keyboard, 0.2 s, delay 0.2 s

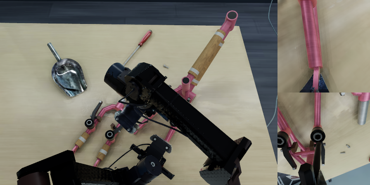R 35 643 337, 18 92 34, -72 -11 68, 11. L 83 836 244, 51 56 65, 78 1 -62, 5. Camera 849, 0 86 50, 100 0 0

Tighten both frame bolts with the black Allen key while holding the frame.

R> f1 x11 L> x5
